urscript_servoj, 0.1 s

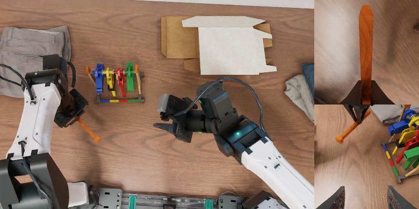R joints 38 75 51 -17 -36 -26, 226 45 223, 14 83 -54, 99 -17 -1, 42. L joints 12 90 64 -68 0 -36, 240 303 116, -7 -1 -100, 75 -66 -5, 8. Camera 48 39 921, 29 2 -96, 6 -100 0
servoj([0.6600, 1.3115, 0.8982, -0.3021, -0.6287, -0.4556]) # right
rq_move(140) # right
servoj([0.2030, 1.5656, 1.1120, -1.1923, 0.0015, -0.6328]) # left
rq_move(232) # left

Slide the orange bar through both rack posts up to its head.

servoj([0.7085, 1.3652, 0.8889, -0.2253, -0.5882, -0.4045]) # right
rq_move(137) # right
servoj([0.0301, 1.5136, 1.2307, -1.2993, 0.0190, -1.2182]) # left
rq_move(255) # left
